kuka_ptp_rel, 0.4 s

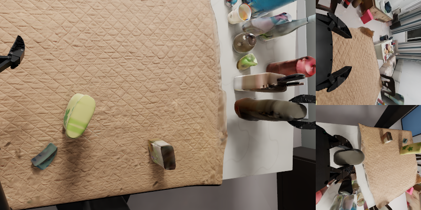R joints -42 -104 71 -84 -32 -25 68, 272 -540 274, 3 41 -91, 99 -10 -1, 59. L joints 8 10 18 -115 -9 46 -40, 478 340 155, 78 -22 -59, -27 -96 0, 105. Camera 304 187 851, -2 -38 -93, 1 -93 38

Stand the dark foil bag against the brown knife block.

R: PTP_REL {A1 0.62, A2 4.26, A3 1.71, A4 5.70, A5 1.72, A6 -3.52, A7 -1.95}
R: GRIP(19.2)
